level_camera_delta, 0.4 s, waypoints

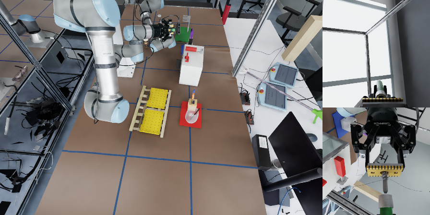R 77 585 1016, 81 24 53, -5 -88 47, 18. L 75 628 1097, 8 -48 -87, -2 -88 48, 58. Camera 1014, 1 82 57, 100 -1 0

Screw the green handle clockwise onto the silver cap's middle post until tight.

R499511522501500500482 L500500500500500500460
